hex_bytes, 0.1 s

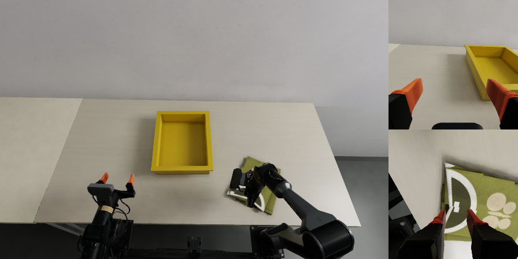R 244 901 305, -3 100 8, 30 -7 95, 34. L -283 823 330, 8 23 97, 100 -7 -6, 100. Camera 996, 1 83 56, 100 -2 0

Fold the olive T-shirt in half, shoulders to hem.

7FF7FB8218157FC7FBB7A800800800800800800000
